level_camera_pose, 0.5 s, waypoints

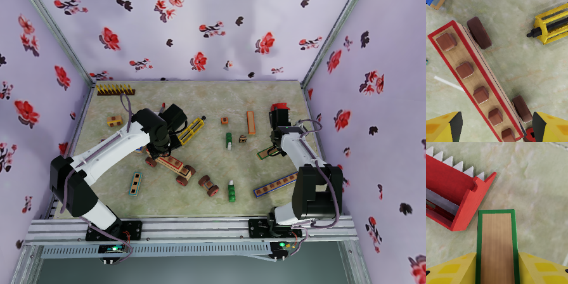R 320 824 449, 41 85 34, 51 10 -86, 31. L -160 753 381, -5 98 20, 87 -6 50, 57. Camera 912, 2 88 48, 100 -2 0
R580706362541585534551510414031 L460688345495598520587494550057

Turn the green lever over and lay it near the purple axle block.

R562702362510594534552524418000 L468681345511595528597483520058
